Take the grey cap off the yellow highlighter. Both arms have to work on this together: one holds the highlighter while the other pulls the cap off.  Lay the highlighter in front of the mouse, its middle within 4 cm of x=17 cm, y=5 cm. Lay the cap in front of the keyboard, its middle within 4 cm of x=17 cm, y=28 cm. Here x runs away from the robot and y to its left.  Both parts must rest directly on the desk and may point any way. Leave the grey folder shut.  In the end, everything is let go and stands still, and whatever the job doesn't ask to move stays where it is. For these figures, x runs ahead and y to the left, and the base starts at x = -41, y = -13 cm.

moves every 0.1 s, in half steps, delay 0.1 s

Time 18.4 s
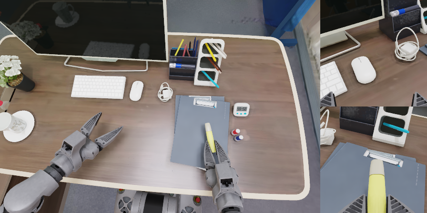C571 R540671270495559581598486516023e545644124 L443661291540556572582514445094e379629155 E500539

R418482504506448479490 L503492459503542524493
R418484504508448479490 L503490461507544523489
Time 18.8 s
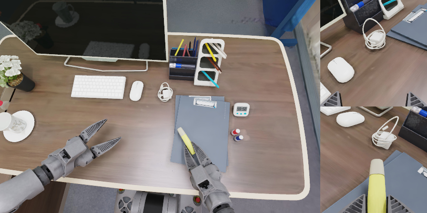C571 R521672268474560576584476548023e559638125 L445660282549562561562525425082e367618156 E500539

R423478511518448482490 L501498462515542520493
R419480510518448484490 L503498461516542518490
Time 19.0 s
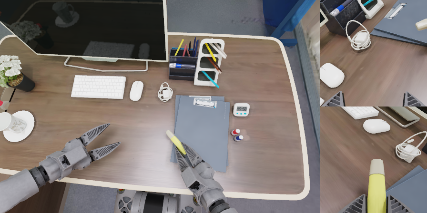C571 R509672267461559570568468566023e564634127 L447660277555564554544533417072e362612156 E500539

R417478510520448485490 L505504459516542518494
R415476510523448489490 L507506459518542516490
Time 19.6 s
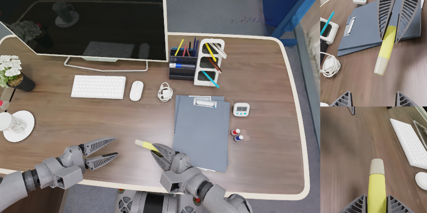C571 R483671265433554551522449583023e562629138 L450659265566563540500553415053e356606153 E500539

R455482507512476501490 L502504482510520503500
R477486507508488499490 L501506488502510502500
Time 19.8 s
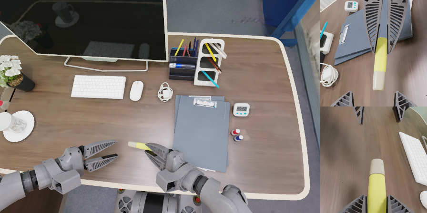C571 R477670265428552546514445583023e559628142 L450659263568562538493557419050e356605153 E500539

R491490507506496499490 L497506494
R498492504 L500502500
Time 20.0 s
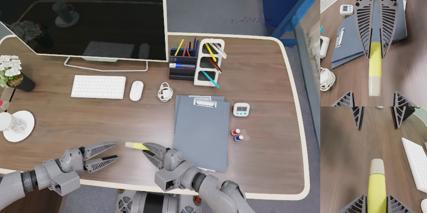C571 R475670265426551544511444582023e557628144 L450660262569562536490558419050e356605153 E500539

R498494504
R501496506
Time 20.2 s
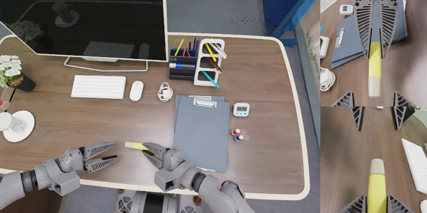C571 R475669265426551544511444582023e557628144 L450660262569563536490558419050e356605153 E500539

R501496506
R500496504
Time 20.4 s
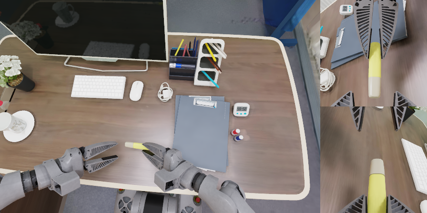C571 R475669265426551545511444582023e557628144 L450660262569563536490558419050e356605153 E500539

R498494504
R498496502
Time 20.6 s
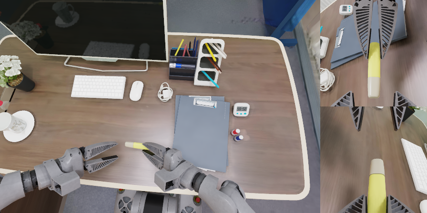C571 R475669266426550545511443582023e557628144 L450660262569563536490558419050e356605153 E500539

hold
hold
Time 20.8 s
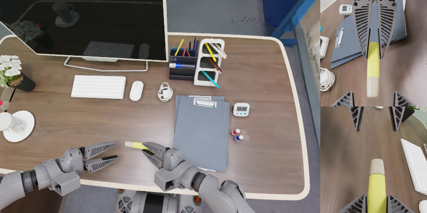C571 R475669266426550545511443582023e557628144 L450660262569563536490558419050e356605153 E500539

hold
L507508505
L513514509502502500500
L526520517
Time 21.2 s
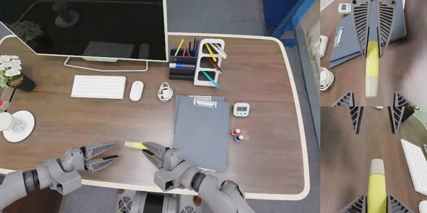C571 R475669266426550545511443581023e557628144 L451661262569563536490557419050e356605153 E500539

L537526522502504498500
L541524523502504496493
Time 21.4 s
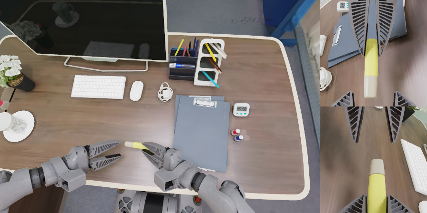C571 R475669266426550545511443581023e557628144 L452664264569563536489558419050e358606155 E500539

L539518524502504498493
L532514516502502498493
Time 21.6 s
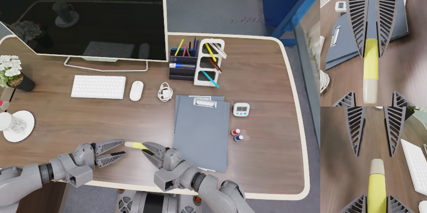C571 R475669266426550545511443581023e557628144 L457668266569563535489557419044e361608158 E500539

L526506513
L517506508
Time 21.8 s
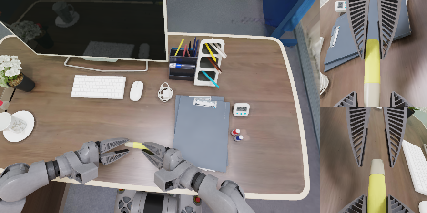C571 R475669266426550545511443581023e557628144 L459670268570563535489557419040e364609160 E500539

L515502506
L508498503502502500469
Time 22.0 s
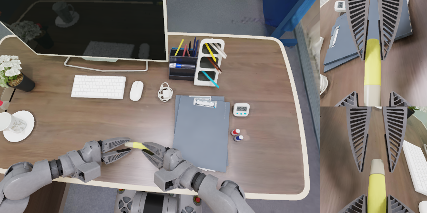C571 R475669266426550545511443581023e557628144 L460671268570563535489557419039e365610161 E500539

L506496501502502500469e498492504
L504496500502502500487
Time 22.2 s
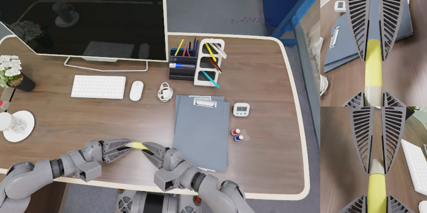C571 R475669266426550545511443581023e557628144 L461671269570563535489558419022e365610162 E500539

L502494500502502500488
L502494498502502498488
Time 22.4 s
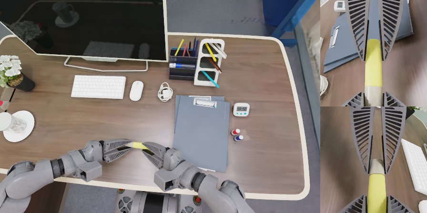C571 R475669266426551545510443581023e557628144 L461671269570563535488558419021e365609162 E500539

L502494498
L502496500
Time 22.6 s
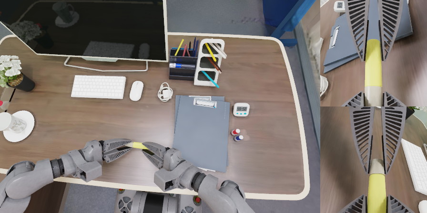C571 R475669266426550545510443581023e557628144 L461671269570563535488558419021e365609162 E500539

L502496500
L502496500
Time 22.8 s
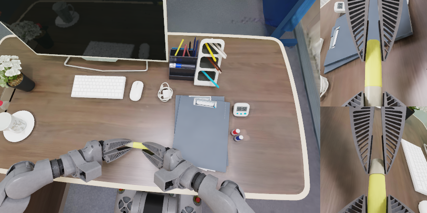C571 R475669266426550545510443581023e557628144 L461671269570562535488558420021e365609162 E500539

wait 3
L496498500
L490498501
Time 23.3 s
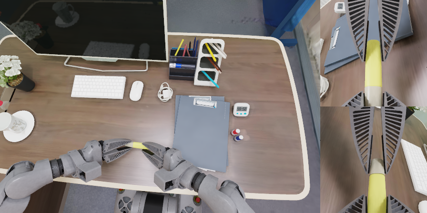C571 R475669266426550545511443581023e557628144 L461671269570562535488558420021e365609162 E500539

L476500503
L466502506
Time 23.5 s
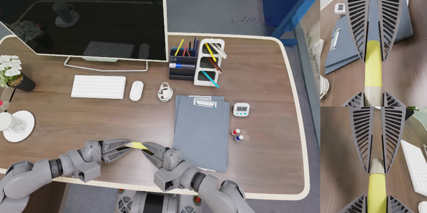C571 R474668266426550545511443581023e557628144 L460670269571561534488559420021e364609162 E500539

R504504502 L447504510
R506506501 L435506512
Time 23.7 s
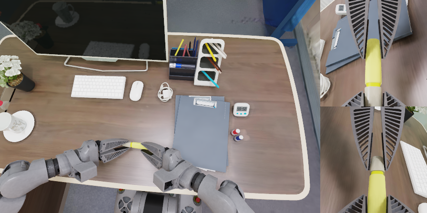C571 R474668266426550545511443581023e557628144 L459670269572561534488559420021e364608161 E500539

R501508506494506499490 L436512522493482505490
R493512513490512497490 L441518529485468508490
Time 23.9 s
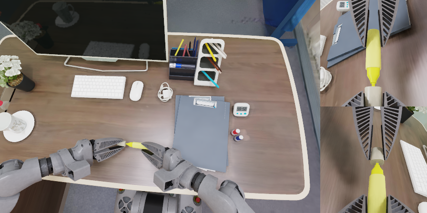C571 R475669266426550545511443582023e557628144 L452670270571562535489558419021e362607161 E500539

R482514520482520498490 L438526536479456507490
R475516527478526501490 L430530541476450505490
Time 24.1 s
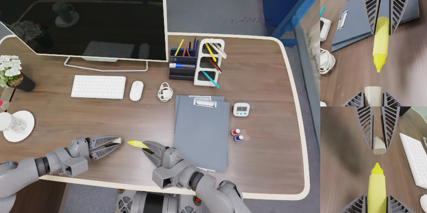C571 R475671268429554546515447584023e556628145 L446671274565565540498554416021e361606160 E500539

R470516532476530503490 L426530541474446501490
R464518533474532505490 L426528541473446497490
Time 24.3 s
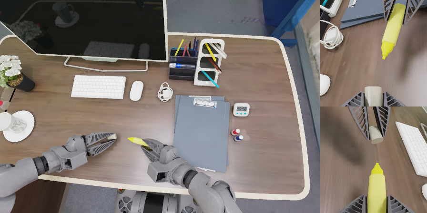C571 R473673271435558549524454586023e553628146 L439673278557569545513547412021e361607159 E500539

R462518533475534509490 L429526543475446495490
R462518533475534511490 L429524545477446493490
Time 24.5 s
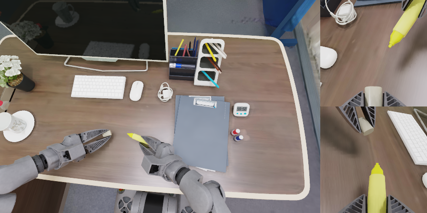C571 R471676274439561551535462586023e548629149 L432676282549572548530538413021e362607160 E500539

R464520535476534515490 L427524545476446489490
R462518537478534517490 L427524543478446486490
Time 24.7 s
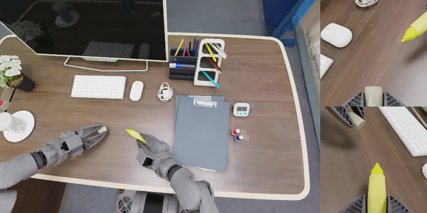C571 R468678277443563553543469585023e543629150 L427678285544574551542533415021e364608161 E500539

R462522535480532520490 L427524543480446484490
R460524535483532522490 L428526541482446484490
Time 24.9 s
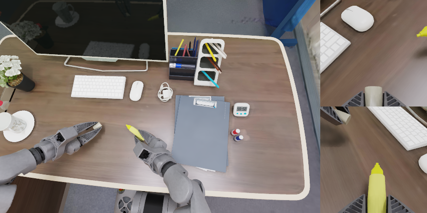C571 R465680282446564555558480579023e534629153 L418680291537576554563522425021e367609164 E500539

R462536533484532522490 L428530541484446482490
R459548525484530522490 L432534540487446479490
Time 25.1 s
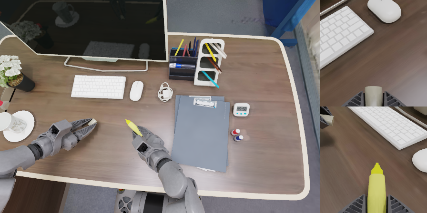C571 R463682287448563559568488572023e527628155 L410682296531577556577515437021e370609167 E500539

R465552514490522517490 L445548531490456481490
R471544510495512513490 L462562519492468485490
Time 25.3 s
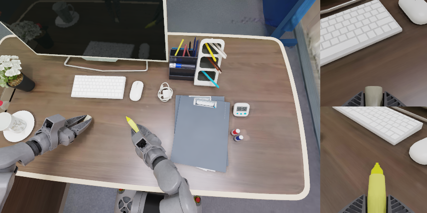C571 R461687289451562561576496565023e520628155 L403685301526576559587507452021e373610169 E500539

R482532502499506508490 L481552508495482491490
R490520501 L496536502498494496490
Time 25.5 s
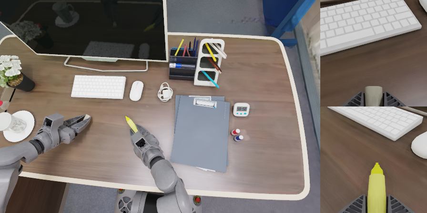C571 R459691290451561562578499563023e517628155 L400690302524576560592502461021e376611170 E500539

R492512499 L500520500
R496508498 L496512498
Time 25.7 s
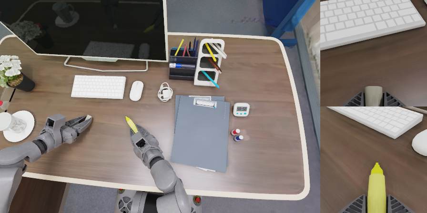C571 R458693290451561562578500562023e516628155 L400693303524576560592500462021e377612170 E500539

R494502501 L496508498
R496502498 L496506497
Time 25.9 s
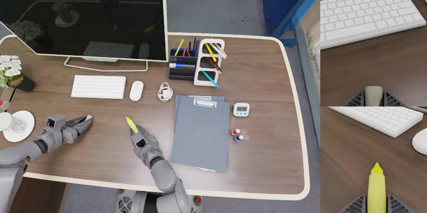C571 R458693290451561562578500562023e516628155 L400693303525576560592500462021e377612170 E500539

R496500498 L498504496
R496498500 L498504498
